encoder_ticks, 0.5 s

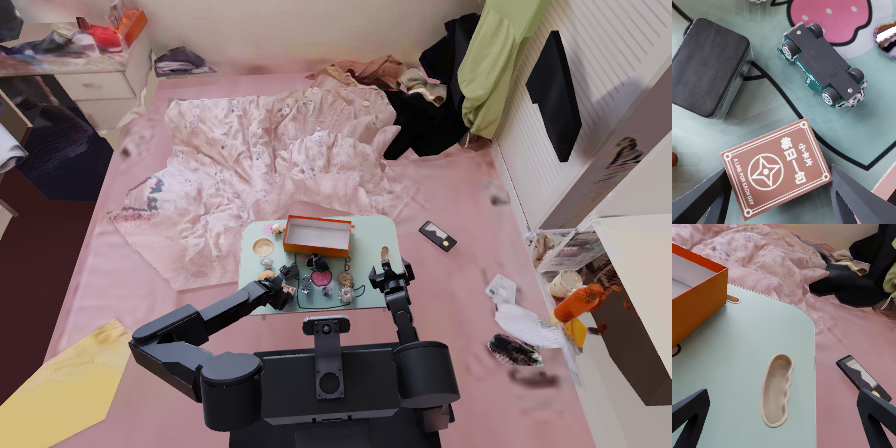R joints 4 11 5 -106 6 2 31, 442 -222 101, 94 1 -34, 12 -95 29, 99. L joints 39 -47 -75 101 59 9 -42, 391 147 30, 33 -41 -85, -70 -71 7, 61. Camera -150 -9 1304, 54 -3 -84, -7 -100 -1
2096,2176,2107,843,2114,2072,2400,99,2492,1517,1190,3202,2714,2154,1573,61

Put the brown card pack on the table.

2096,2176,2107,843,2114,2072,2400,99,2485,1529,1190,3174,2706,2146,1587,54
